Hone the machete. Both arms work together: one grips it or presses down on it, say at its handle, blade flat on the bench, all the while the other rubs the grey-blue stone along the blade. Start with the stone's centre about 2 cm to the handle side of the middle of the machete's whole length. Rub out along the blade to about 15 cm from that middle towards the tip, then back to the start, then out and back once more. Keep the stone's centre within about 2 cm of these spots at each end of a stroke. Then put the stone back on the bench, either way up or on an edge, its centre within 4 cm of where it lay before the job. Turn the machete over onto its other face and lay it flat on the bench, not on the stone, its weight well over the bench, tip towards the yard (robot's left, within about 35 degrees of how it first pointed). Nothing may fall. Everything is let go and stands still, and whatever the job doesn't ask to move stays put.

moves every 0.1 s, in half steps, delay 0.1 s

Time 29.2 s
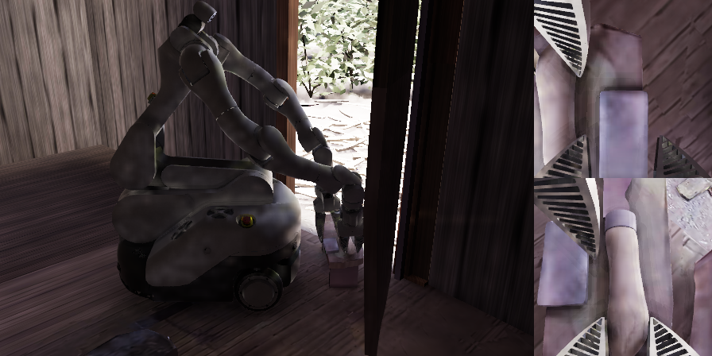C519 R579717664509592539600492497037e491606614 L560716684513599496401513500062e516577740 E500539

L500510496
L500510498
L498510498
L498512498
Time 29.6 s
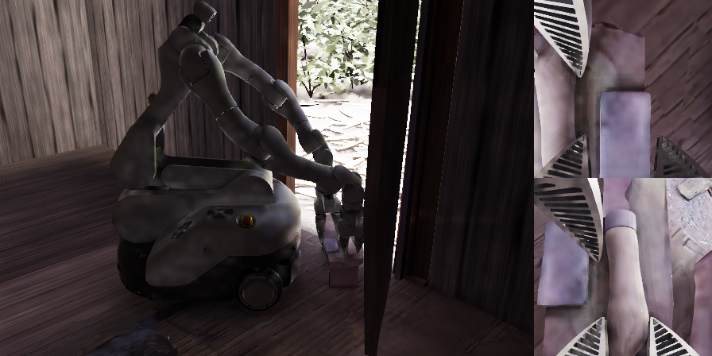C519 R579717664509592539600492497037e491606614 L561718684513599495401513500062e516578739 E500539

L498512498
L500510500
L500510500
L500512500
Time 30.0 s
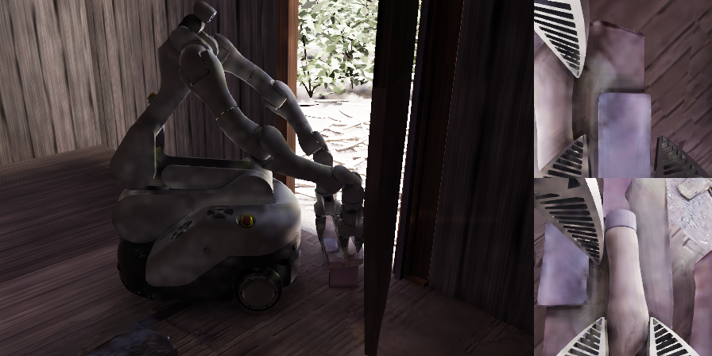C519 R579717664509592539600492497037e491606614 L561720684513599495401513500062e515579737 E500539

L498512498
L498508498
L496506500500502502495
L498504500500502500495
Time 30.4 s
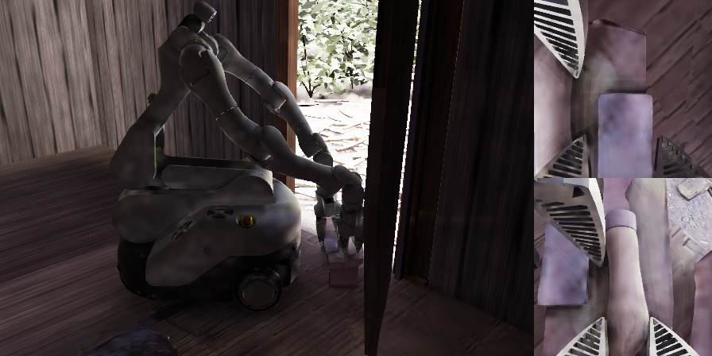C519 R579717664509592539600492497037e491606614 L561721684513599495401513500061e515580736 E500539

L500502500500500500495
L498500500500500500495
L498500500500500500495
L498500500500500500495
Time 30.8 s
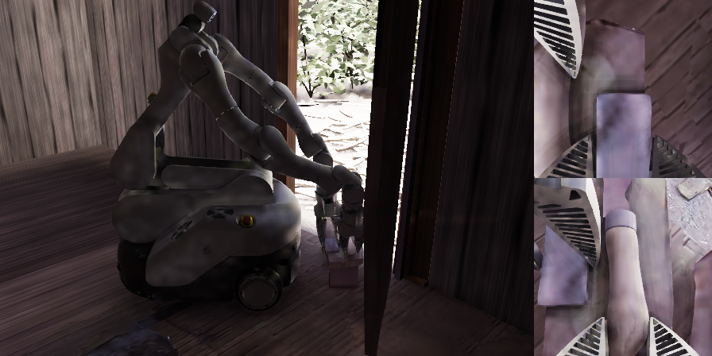C519 R579717664509592539600492497037e491606614 L561721684513599495401513500053e515580736 E500539

L500500500500500500495
L500500500500500500495
L500500500500500500495
L500500500500500500507
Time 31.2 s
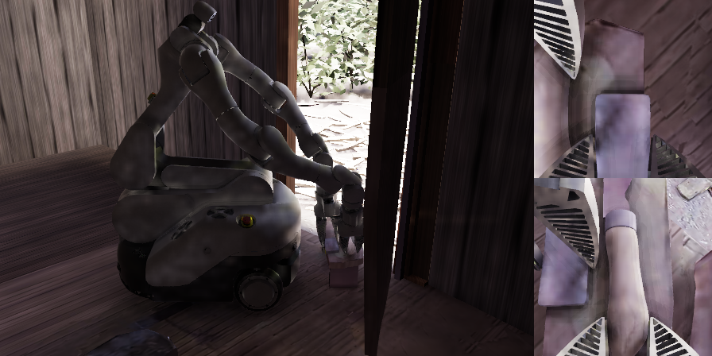C519 R579717664509592539600492497037e491606614 L561721684513599495401513500051e515580736 E500539

hold
hold
hold
L498490504
L498478506
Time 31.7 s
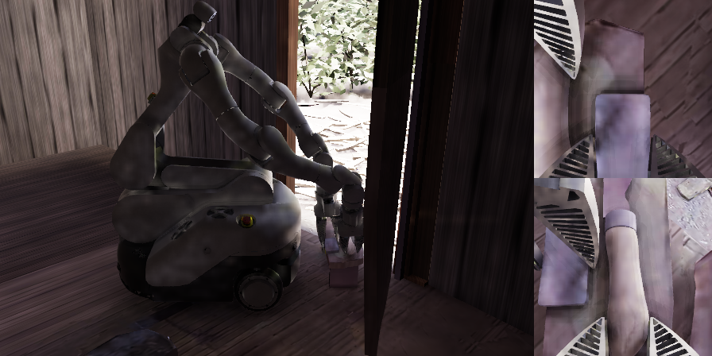C519 R579717664509592539600492497037e491606614 L561721684513599495401513501051e515579737 E500539

L500470510
L502468508
L502472508
L508478514
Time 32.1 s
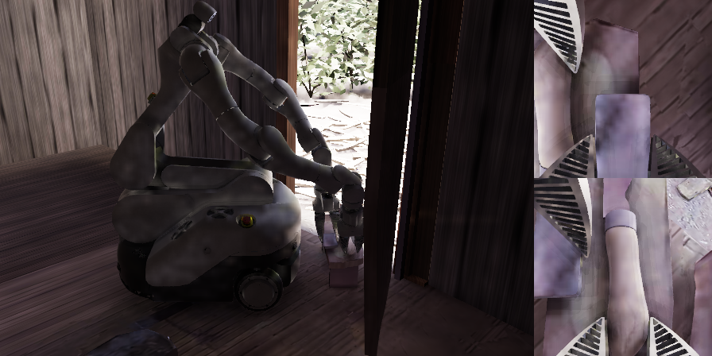C519 R579717664509592539600492497037e491606614 L559716685513599495401513501051e516577741 E500539

L516484520496500500500
L518486524
L516486522496500500500
L510490512
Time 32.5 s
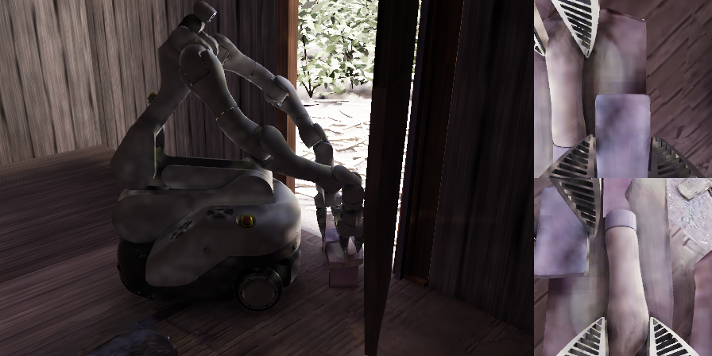C519 R579717664509592539600492497037e491606614 L562713690513599494401513500051e517575747 E500539

L512494514496500500500
L514494516
L516494522496502500500
L516494522494502500500
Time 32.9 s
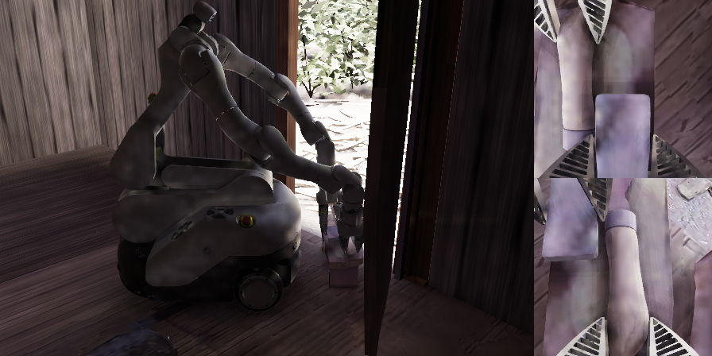C519 R579717664509592539600492497037e491606614 L564712694513599492401513500051e517574751 E500539

L518496524
L514496516
L514496516498502500500
L516496522
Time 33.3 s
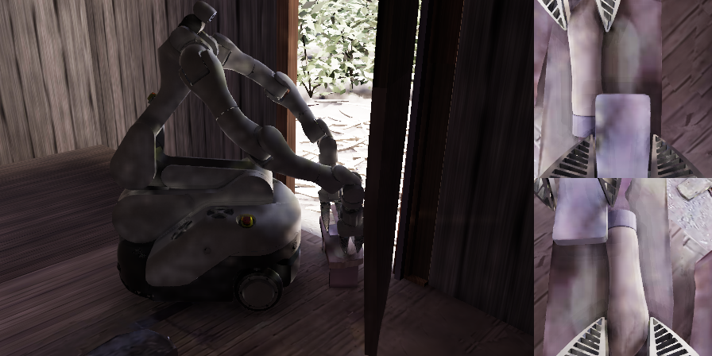C519 R579717664509592539600492497037e491606614 L566712697512599490401512500051e517572755 E500539

L520496528496500498500
L520496526e494500526
L520494524496502500500
L508498514
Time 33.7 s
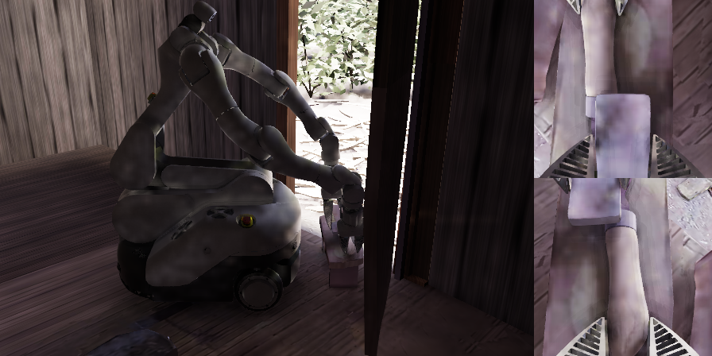C519 R579717664509592539600492497037e491606614 L569711703513598488401513501051e516572759 E500539

L514498518
L516496520496500500500
L518496524
L518496522
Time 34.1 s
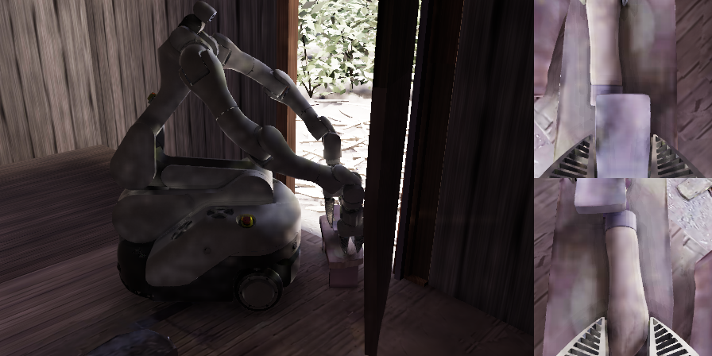C519 R579717664509592539600492497037e491606614 L571711706512598486401512501051e516571761 E500539

L518494516498502498500
L516494516
L512496514498500500500
L510502512
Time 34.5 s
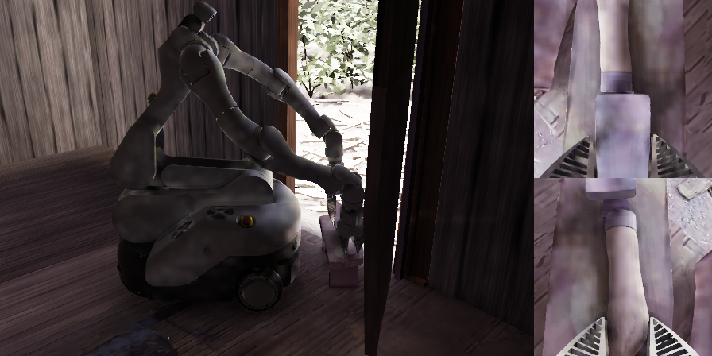C519 R579717664509592539600492497037e491606614 L574711710512598484401512501051e516570763 E500539

L510504510
L508504508498502500500
L506506504
L504506506
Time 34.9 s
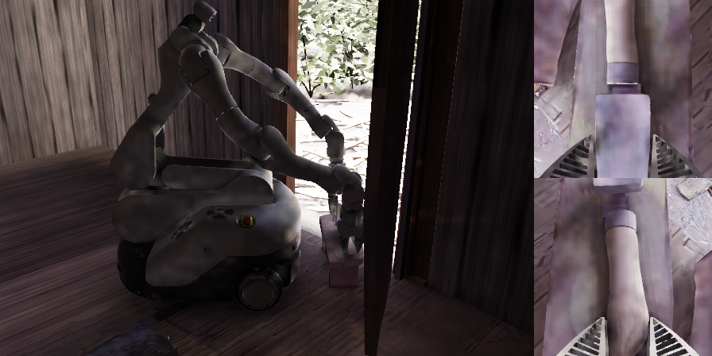C519 R579717664509592539600492497037e491606614 L576711712512598484401512501051e515570763 E500539

L502506506e494508506
L502506504498500500500
L500508504
L504506506
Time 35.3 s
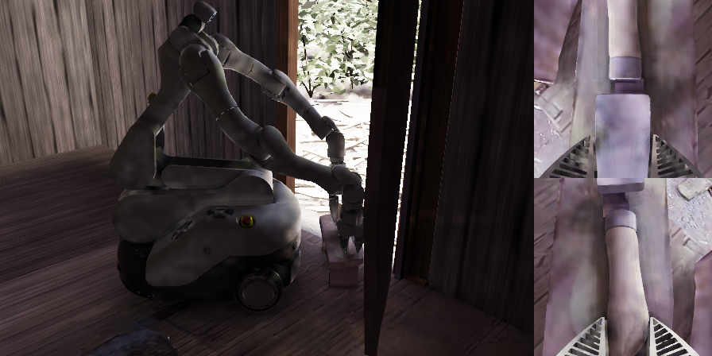C519 R579717664509592539600492497037e491606614 L576712713512598483401512501051e515572763 E500539

L506502504
L504502500
L504504498
L504506496
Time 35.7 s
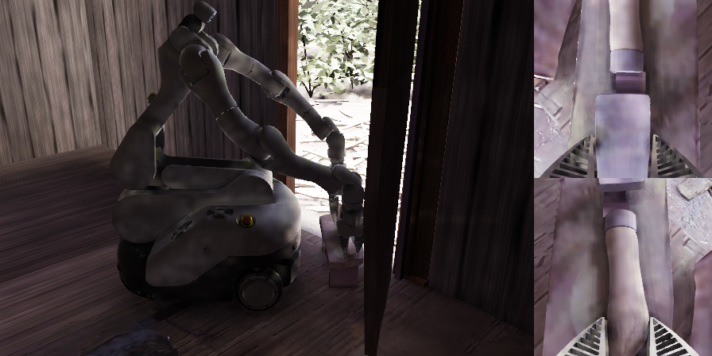C519 R579717664509592539600492497037e491606614 L577714715512598483401512500051e515572763 E500539

L502506496
L502504496
L502504496
L502504496
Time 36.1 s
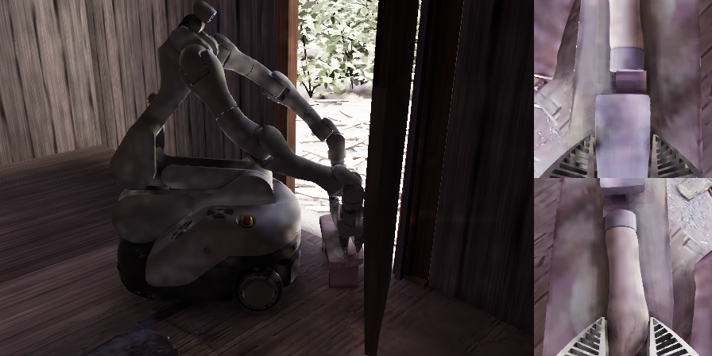C519 R579717664509592539600492497037e491606614 L577715715512598483401512500051e515573762 E500539

L502504496
hold
hold
hold
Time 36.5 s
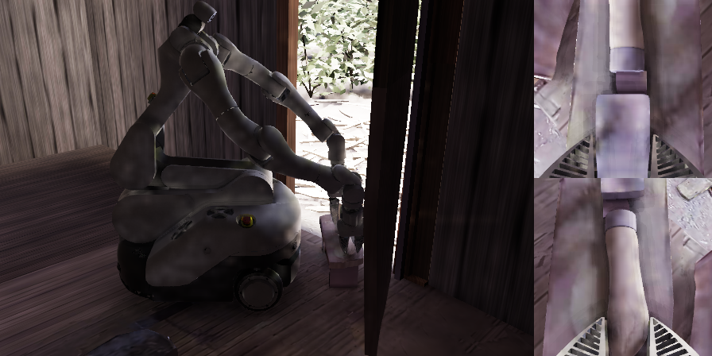C519 R579717664509592539600492497037e491606614 L577715714512598483401512500051e515573761 E500539

hold
L500498512510500498500
L500498524520498498500
L500498520518498500500
L502496520510500500500
L502498530506500500500
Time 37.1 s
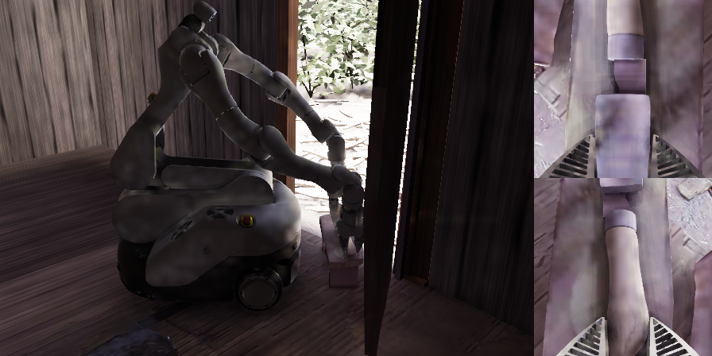C519 R579717664509592539600492497037e491606614 L577716717512599492401513501051e516573759 E500539

L502500536506498500500
L502500534506498500500
L502500528
L502500530506500500500
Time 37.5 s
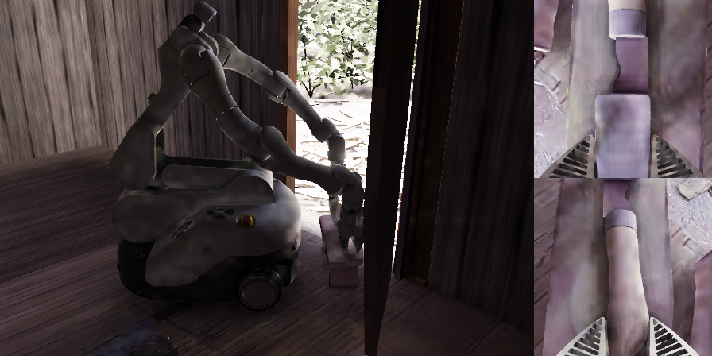C519 R579717664509592539600492497037e491606614 L577716723513599495401513501051e516572760 E500539

L500500532506500500500
L502500534
L502500536506498500500
L500498528
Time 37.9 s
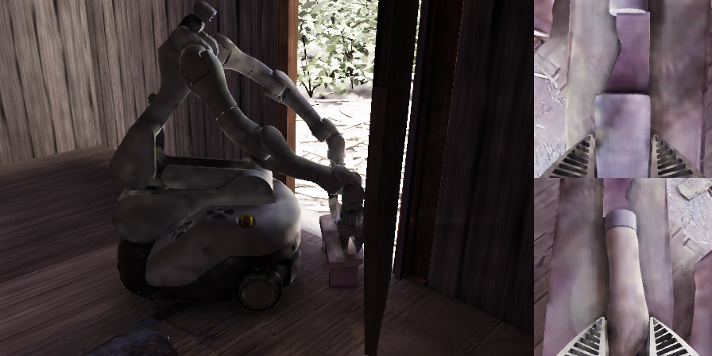C519 R579717664509592539600492497037e491606614 L577716728513599498401513501051e516572761 E500539

L502498530506500500500
L502500534
L502500534506498500500
L502500536506498500500
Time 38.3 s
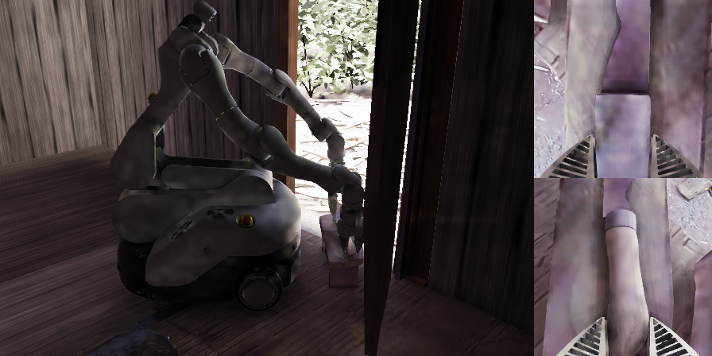C519 R579717664509592539600492497037e491606614 L577716733513599501401513501051e516571762 E500539

L502498530
L502498532506498500500
L502500532
L502500536506500500500
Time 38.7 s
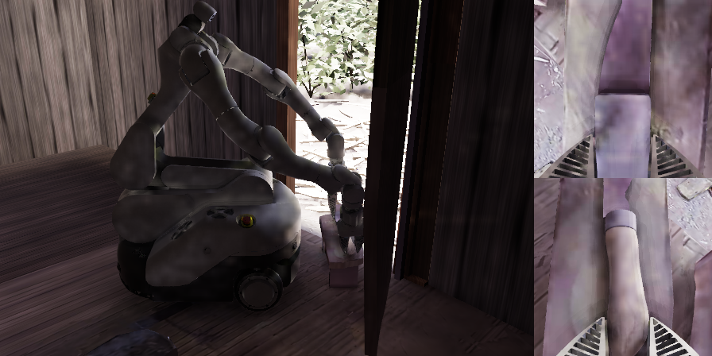C519 R579717664509592539600492497037e491606614 L578716738513599504401513501051e515571763 E500539

L502500538506500500500
L502498528
L502498528504498500500
L502498530506500500500
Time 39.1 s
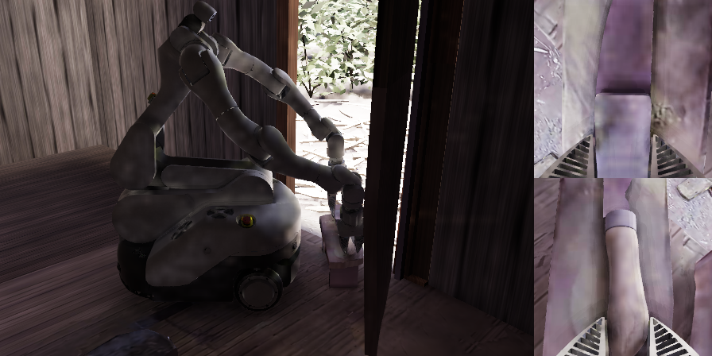C519 R579717664509592539600492497037e491606614 L578716744513599507401513501051e515571764 E500539

L502500534506500500500
L502500538506498500500
L500498530
L500498528
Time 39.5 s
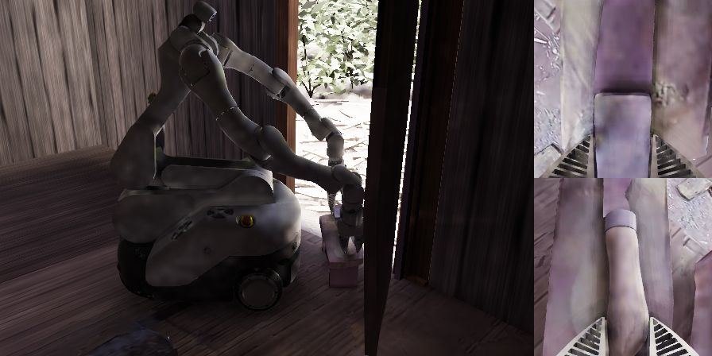C519 R579717664509592539600492497037e491606614 L578716749513599510401513501051e515570764 E500539

L502498530504500500500
L502500532
L502500534504500500500e494506510
L500500530
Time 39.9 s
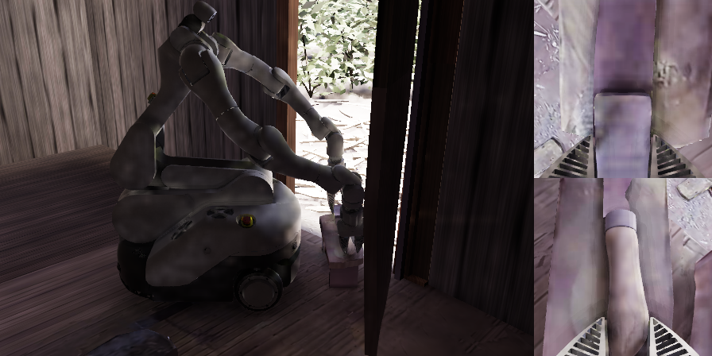C519 R579717664509592539600492497037e491606614 L579716755513598512401513501051e514570766 E500539

L494504500492500502500
L496502480482502502500
L496500480484500500500
L496500482490500500500
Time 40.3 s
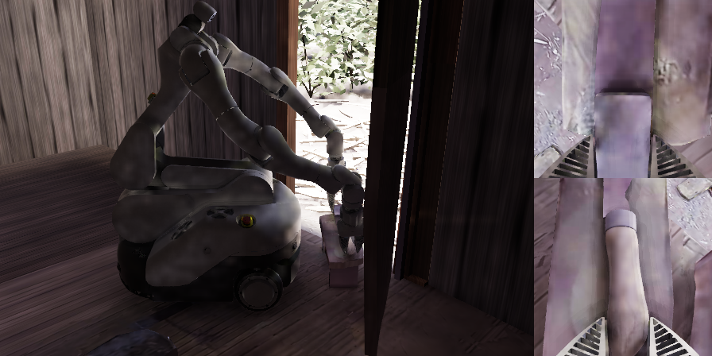C519 R579717664509592539600492497037e491606614 L579716754513599506401513501051e513570769 E500539

L496500472494500502500
L496500466494500502500
L496500466
L496500476496500500500
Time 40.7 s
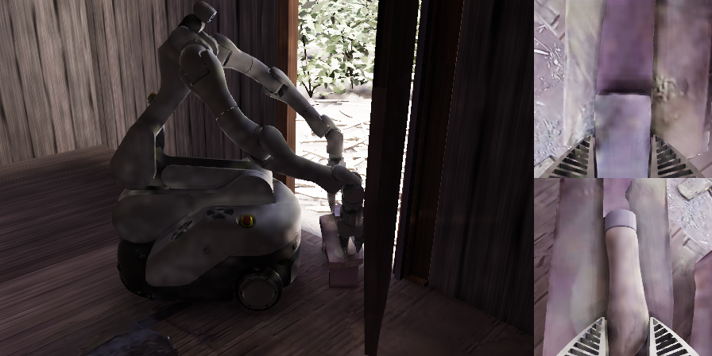C519 R579717664509592539600492497037e491606614 L578716750512599501401512501051e513570769 E500539

L498500472494500500500
L498500472
L498500468496500500500
L498498466494500500500
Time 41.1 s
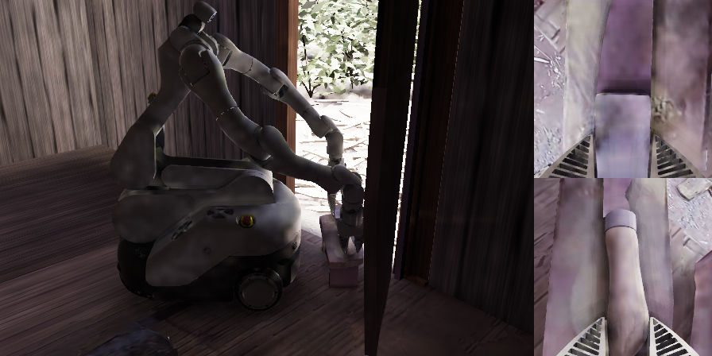C519 R579717664509592539600492497037e491606614 L578716744513599499401513501051e513571769 E500539

L496498474
L496500474496500500500
L498500470496500500500
L496500468496500500500
